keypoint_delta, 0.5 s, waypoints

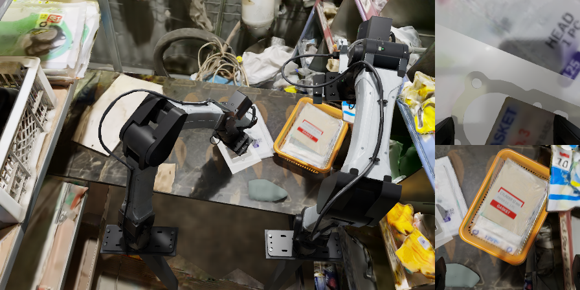R 289 571 526, 4 88 46, 100 -2 -5, 98. L 50 859 584, 24 94 26, 73 0 -68, 75. Camera 883, -1 83 56, 100 1 0

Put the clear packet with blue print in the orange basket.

R500500500500499500500499500 L453506438497501518479501495
